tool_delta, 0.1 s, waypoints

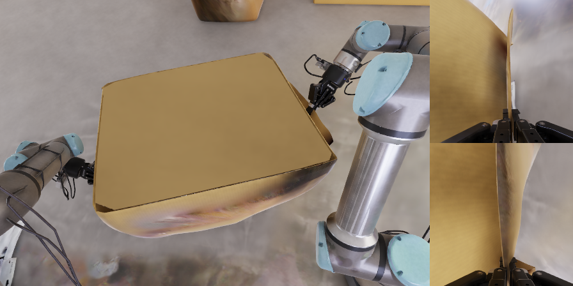R 236 866 578, -59 58 -57, 67 74 6, 6. L -486 959 391, 86 47 -20, -51 84 -20, 6. Camera 1162, -10 87 48, 99 11 0

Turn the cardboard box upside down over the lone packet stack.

R509518519498500502494 L493525517502499502494
